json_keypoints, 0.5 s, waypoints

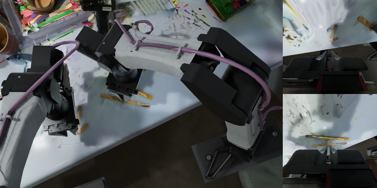R 221 5 19, -2 -2 -100, -61 -79 3, 8. L 173 159 62, -1 0 -100, -14 -99 0, 18. Camera -1 -1 853, 24 -4 -97, -33 -94 -4
{"right": {"points": [222.9, 6.8, 138.6, 229.0, 15.6, 18.3, 212.1, -6.2, 19.0]}, "left": {"points": [174.3, 158.9, 182.0, 170.2, 140.4, 62.0, 175.5, 178.2, 62.0]}}

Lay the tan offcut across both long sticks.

{"right": {"points": [224.0, 7.1, 139.0, 233.1, 19.9, 18.6, 209.8, -10.1, 19.6]}, "left": {"points": [174.8, 158.8, 181.9, 170.2, 140.7, 61.9, 175.9, 177.8, 61.9]}}
